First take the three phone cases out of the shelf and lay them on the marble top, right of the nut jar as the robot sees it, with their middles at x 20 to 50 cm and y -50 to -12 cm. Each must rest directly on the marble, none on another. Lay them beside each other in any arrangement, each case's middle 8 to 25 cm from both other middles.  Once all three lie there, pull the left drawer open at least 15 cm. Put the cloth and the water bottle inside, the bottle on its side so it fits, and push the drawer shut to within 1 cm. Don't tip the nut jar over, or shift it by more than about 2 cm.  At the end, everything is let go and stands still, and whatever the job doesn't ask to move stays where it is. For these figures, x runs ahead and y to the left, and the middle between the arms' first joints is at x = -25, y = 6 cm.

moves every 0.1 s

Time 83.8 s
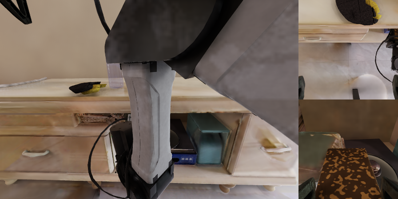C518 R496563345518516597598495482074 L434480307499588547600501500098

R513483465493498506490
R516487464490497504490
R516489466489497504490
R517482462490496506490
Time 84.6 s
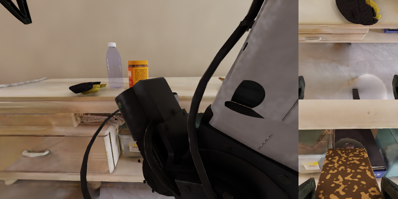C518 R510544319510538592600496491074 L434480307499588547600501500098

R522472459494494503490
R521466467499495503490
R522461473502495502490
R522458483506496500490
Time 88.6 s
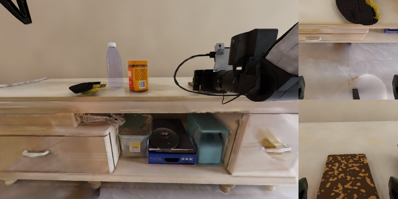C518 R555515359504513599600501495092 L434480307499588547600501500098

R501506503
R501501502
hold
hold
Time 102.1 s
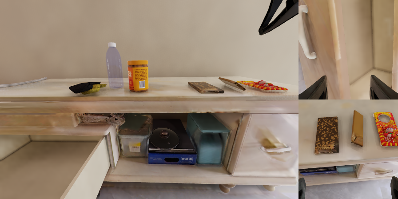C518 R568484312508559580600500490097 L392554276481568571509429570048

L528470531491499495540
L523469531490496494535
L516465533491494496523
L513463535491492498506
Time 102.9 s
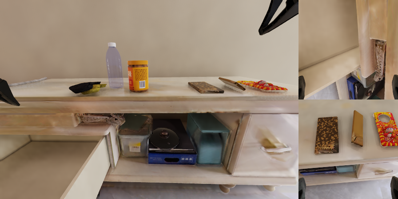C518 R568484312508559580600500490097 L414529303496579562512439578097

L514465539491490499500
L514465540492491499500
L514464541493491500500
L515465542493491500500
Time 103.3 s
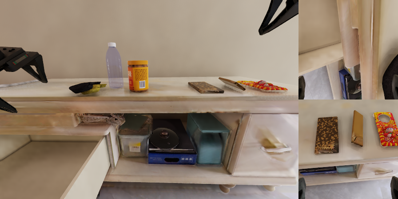C518 R568484312508559580600500490097 L424515318499585553509447584097

L517465543493491500500
L517465543493491500500
L517466543494492500500
L516467543494492500500
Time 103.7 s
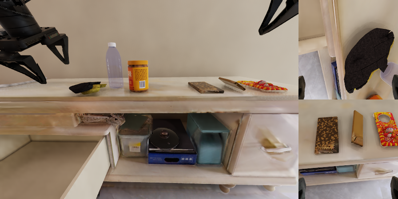C518 R568484312508559580600500490097 L433502331501589546506454589097

L511477535495492501500
L506485527497493502500
L499496515498494502500
L496501509499495503500
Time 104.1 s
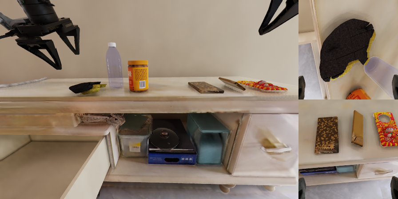C518 R568484312508559580600500490097 L436495339501590544502456590097

L495504505498496503500
L495505504498497503500
L495505504498497503500
L495506504498497503500
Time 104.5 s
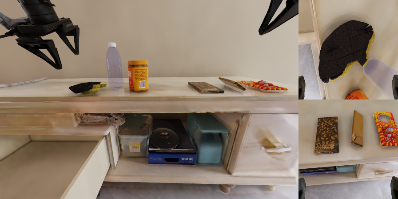C518 R568484312508559580600500490097 L436495339501590544501456590097

L496505503498498503500
L497503502
hold
hold
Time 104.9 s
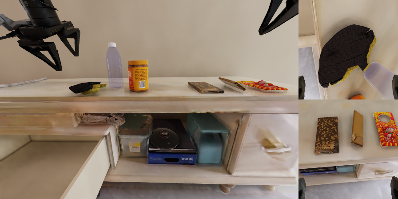C518 R568484312508559580600500490097 L435496340497590543501457590097

hold
hold
hold
L502501500499502500500
L502503501498505501500
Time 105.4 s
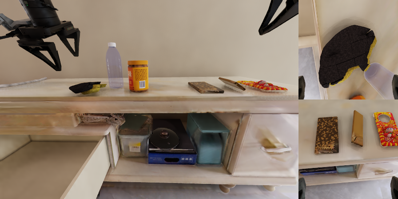C518 R568484312508559580600500490097 L435496340497591542501458591097

L503506502497511503500
L504509503495516504500
L505511504494521506500
L506511505494524506500
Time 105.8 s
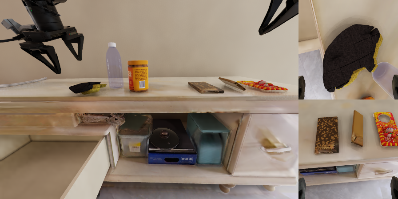C518 R568484312508559580600500490097 L435500341498593536514464592097

L507511505494526506500
L508511505494527506500
L508511505494528505500
L508512505494528505500
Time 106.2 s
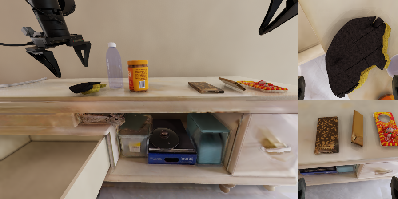C518 R568484312508559580600500490097 L436503342500596530535472590097

L507512505494528505500
L508512505494528506500
L508511505494527506500
L507511505493527506500
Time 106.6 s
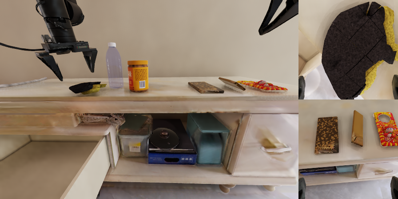C518 R568484312508559580600500490097 L439508343501598520560483578097

L505512505493526506500
L503513506494526506500
L501518505496522506500
L501520504497517505500
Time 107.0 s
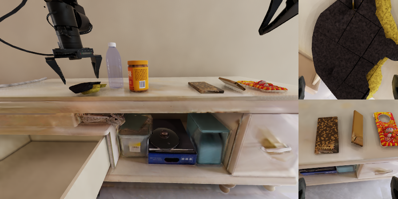C518 R568484312508559580600500490097 L440512346500599515577490563097

L500516502498512503500
L499520498496507502500
L499522498496505501500
L499523497496503501500
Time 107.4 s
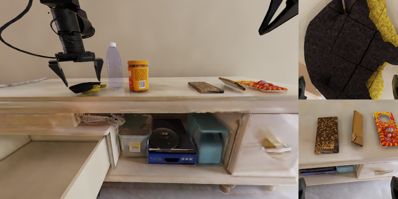C518 R568484312508559580600500490097 L441515347499599515581492558097

L499521496497502501500
L499519496497502501500
L499514495497502500500
L500512496
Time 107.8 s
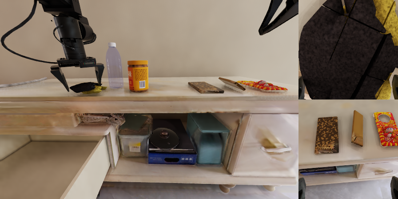C518 R568484312508559580600500490097 L440519347499599514581493558097

L500514496
L500513496
L500510495
L500507495
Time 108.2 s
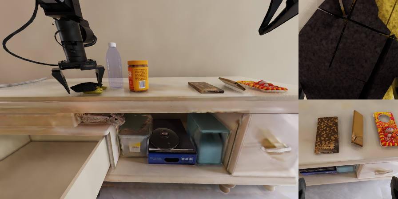C518 R568484312508559580600500490097 L440520347499599513581493558097

L500507495
L500507495
L500507495
L500504495
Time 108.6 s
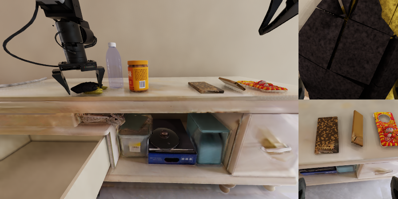C518 R568484312508559580600500490097 L441521347499599513582493557097

L499504496
L499503496
L499503496
L498502496
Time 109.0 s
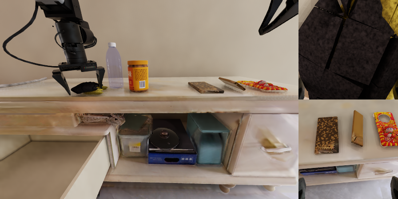C518 R568484312508559580600500490097 L441522347500599514582492556097

L498502498
L499502499
L499501499
L499501499
L499501499
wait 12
L499501500500500501488
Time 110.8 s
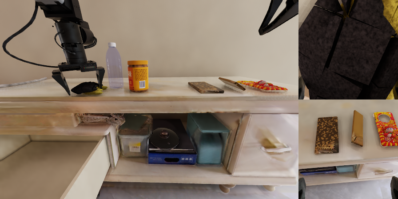C518 R568484312508559580600500490097 L441522347500599513582492556095

L499501500500500501488
L499501500500500501465
L497502500500499501471
L497503500500499501469
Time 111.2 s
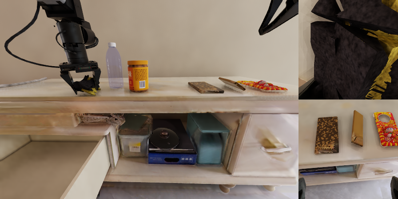C518 R568484312508559580600500490097 L442522346500599512584493554064

L495502502501498501481
L497500503501498500460
L497500502501498499460
L498500502501498499460
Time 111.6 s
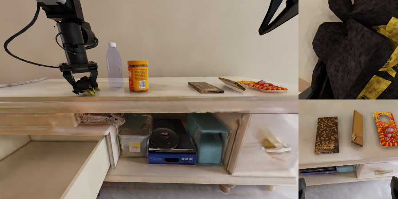C518 R568484312508559580600500490097 L442522346499599512583494555048

L498500501500499499460
L499500501500499499460
L499500502501499500460
L500490500
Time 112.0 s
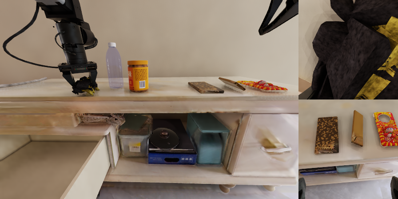C518 R568484312508559580600500490097 L441522346499599512583494556047

L500480498
L499470498503495498490
L500463499506491497490
L504465502510485495490
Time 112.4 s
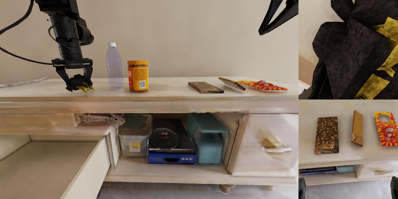C518 R568484312508559580600500490097 L438519342498600508579497562047

L507466502512481493490
L507465499513478492490
L507463496514477491490
L509463496515476490490
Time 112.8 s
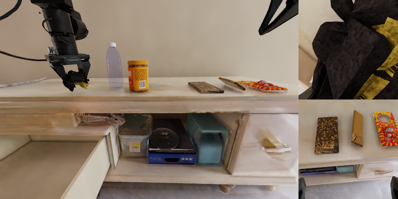C518 R568484312508559580600500490097 L437515341498599513562491578047

L510465495514476489490
L511467495514476489490
L511467495514476489490
L511467494514476489490
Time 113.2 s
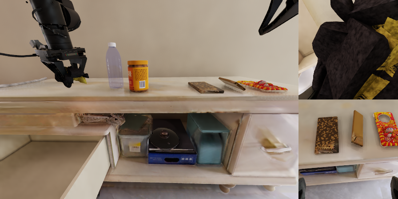C518 R568484312508559580600500490097 L436511339498598521539482590046

L510467494514476489490
L510467494513477489490
L509468494513477489490
L509470496512480490490
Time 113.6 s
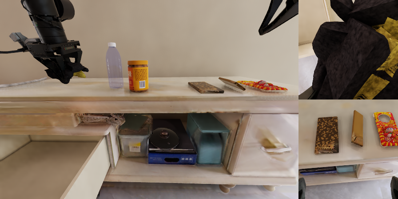C518 R568484312508559580600500490097 L436507337497596527514473595046

L509472496511484491490
L510475498510491493490
L510478500509496495490
L510479500508499496490
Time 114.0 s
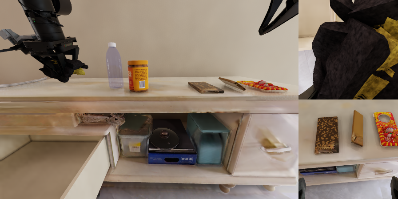C518 R568484312508559580600500490097 L435506336497595530501470595046

L510479500508501497490
L510478500508502497490
L510478501508503497490
L509481501507503497490
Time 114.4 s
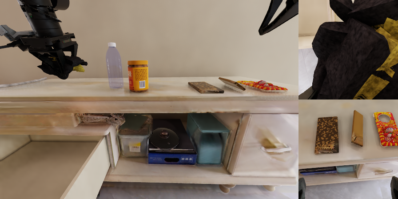C518 R568484312508559580600500490097 L436503336497594533500467594046

L508488502504503498490
L506494502502502499490
L504496502
L503497502
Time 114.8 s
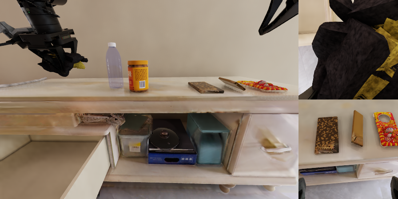C518 R568484312508559580600500490097 L437502336499594535500465594046

L502496502
L501497502
L500497502
hold
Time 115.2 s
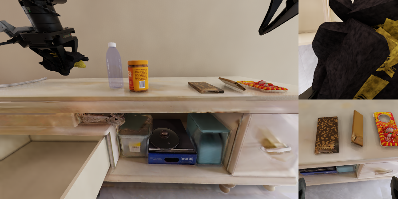C518 R568484312508559580600500490097 L437501336499593536500464593046

hold
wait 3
L495504495
L490506490
L481512479
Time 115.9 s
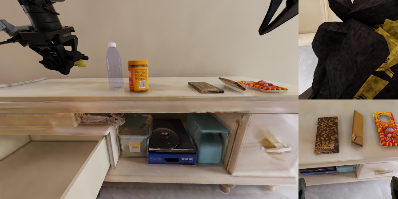C518 R568484312508559580600500490097 L437500337499593538501462593046

L474519469
L472521468498499500490
L473522468
L472524468497501499490
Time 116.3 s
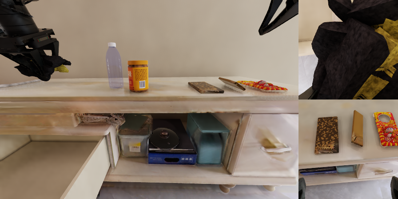C518 R568484312508559580600500490097 L427504327497592539499461592046

L472526467497501499490
L472528470497503500490
L473530471496504500490
L474531472496504501490
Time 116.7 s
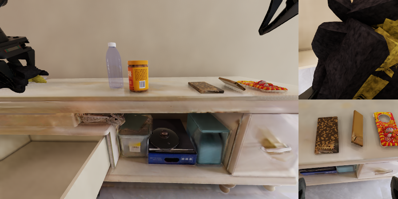C518 R568484312508559580600500490097 L417511318496592538498462592046

L474535476496504501490
L475537479496503501490
L475538481495503501490
L476540484494502500490
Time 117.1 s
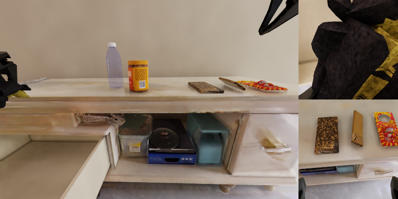C518 R568484312508559580600500490097 L408519314493592538500462593046

L476544487494502500490
L477549488493501499490
L478552488491501498490
L478551489491500498490
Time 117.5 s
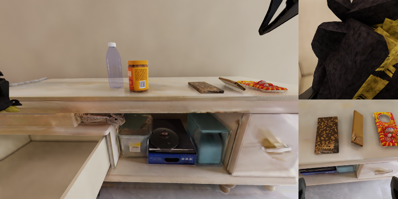C518 R568484312508559580600500490097 L398529314491593536501464593046

L478550490492500498490
L478551489492499498490
L478551489492499498490
L479551489491499498490
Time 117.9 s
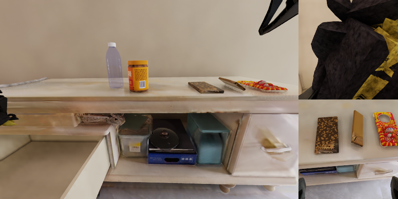C518 R568484312508559580600500490097 L390540315490594533500466594046

L479551488491499498490
L478550489491499499490
L476547489492499499490
L474545491492500500490
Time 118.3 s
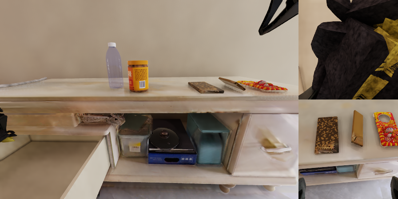C518 R568484312508559580600500490097 L383554314491596528499472596046

L471542494493500501490
L470539497494500502490
L471540496494500501490
L471541495494500501490
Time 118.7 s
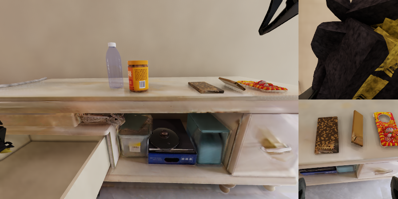C518 R568484312508559580600500490097 L375564316490596525500475597046

L471542495493500501490
L473543494493500501490
L474544495493500501490
L475544493493500500490
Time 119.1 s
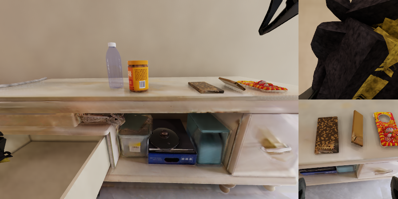C518 R568484312508559580600500490097 L366577318489597521501479598046

L479546492494500500490
L482546491496500500490
L487544489496500499490
L492536488496499499490
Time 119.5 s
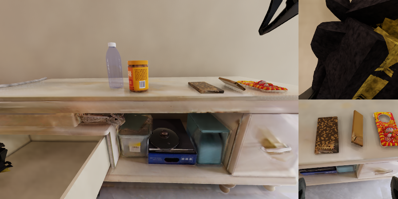C518 R568484312508559580600500490097 L361588318489598519502481598046

L494532489496499499490
L495528490497499499490
L495527489497499499490
L497526487497499499490
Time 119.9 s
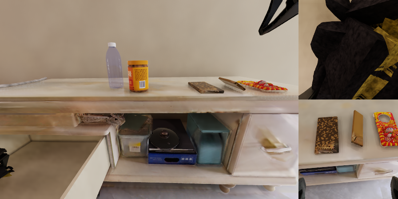C518 R568484312508559580600500490097 L359595319489598519502481598046

L497523487497499499490
L498522488497499499490
L498520488497499499490
L499520488497499499490
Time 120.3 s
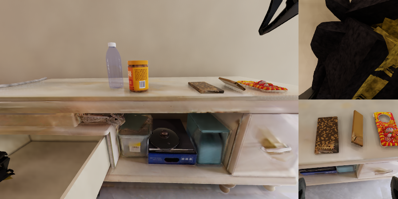C518 R568484312508559580600500490097 L359598319489598519503481598046

L500521487497499499490
L500519488497498499490
L500517487496498498540
L500514487497498498540
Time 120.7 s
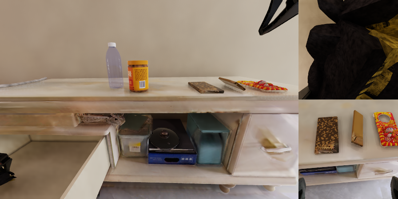C518 R568484312508559580600500490097 L358600319488597519503481598068

L500513487497498499540
L501514486496498498515
L502514486496498498509
L502513487497499498500
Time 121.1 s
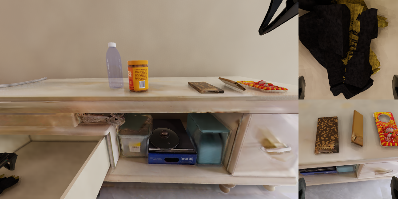C518 R568484312508559580600500490097 L358601317489598518502482598097

L502508491
L502504495
L503503497
L504503497
L503502498
L503502498
L503502498
